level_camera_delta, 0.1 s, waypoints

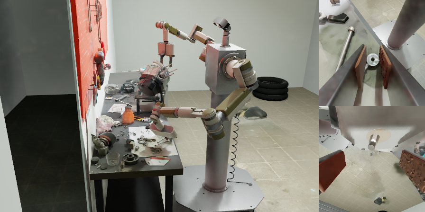R 53 507 2335, 2 100 2, -74 0 68, 84. L 63 846 1716, 31 72 62, 90 0 -44, 18. Camera 867, 0 34 94, 100 0 0

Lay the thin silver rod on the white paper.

R500500500500500500500 L500499500499498499494
